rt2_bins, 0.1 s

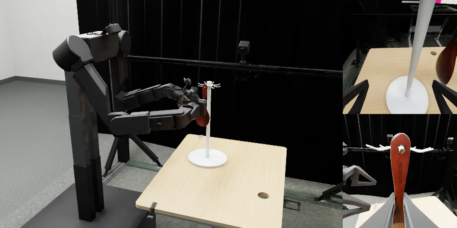R 502 121 341, 21 97 8, 98 -21 2, 14. L 443 221 293, 94 -3 -35, -3 -100 0, 99. Camera 880 -1410 849, -31 89 -34, 94 33 0

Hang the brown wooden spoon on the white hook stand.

0 128 130 128 132 128 129 255 128 128 128 128 128 128 3
